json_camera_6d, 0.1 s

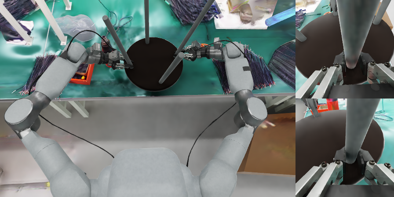R 155 -250 1137, -89 -7 45, 26 -88 39, 22. L -84 -184 1092, 81 8 58, 11 95 -28, 22. Camera 1086, 1 -37 -93
{"right": {"position": [0.155, -0.250, 1.137], "rotation": [-0.375, -0.467, -0.800, 0.265, -0.882, 0.391], "gripper": 0.022}, "left": {"position": [-0.084, -0.184, 1.092], "rotation": [0.574, -0.287, -0.767, 0.105, 0.955, -0.278], "gripper": 0.022}}

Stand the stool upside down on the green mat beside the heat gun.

{"right": {"position": [0.160, -0.244, 1.146], "rotation": [-0.375, -0.481, -0.792, 0.263, -0.875, 0.407], "gripper": 0.000}, "left": {"position": [-0.091, -0.177, 1.101], "rotation": [0.575, -0.295, -0.763, 0.097, 0.951, -0.295], "gripper": 0.000}}
